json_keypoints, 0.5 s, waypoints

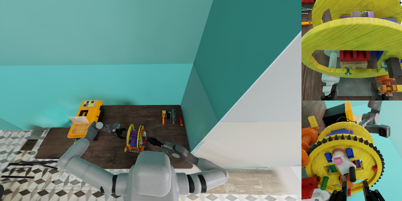R 330 31 192, 39 92 -4, 18 -4 98, 29. L 398 250 150, -6 -80 -59, -99 10 -4, 63. Camera -48 -1 1192, 64 1 -77, 0 -100 -1
{"right": {"points": [284.1, -79.9, 196.3, 325.9, 31.6, 168.0, 334.9, 29.7, 215.8]}, "left": {"points": [405.0, 346.3, 221.5, 356.7, 254.2, 148.7, 438.9, 245.7, 152.0]}}

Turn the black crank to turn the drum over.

{"right": {"points": [293.1, -116.5, 172.8, 321.7, -4.2, 133.1, 345.5, -5.8, 176.0]}, "left": {"points": [405.0, 346.3, 221.6, 356.8, 254.3, 148.8, 438.8, 245.7, 152.0]}}
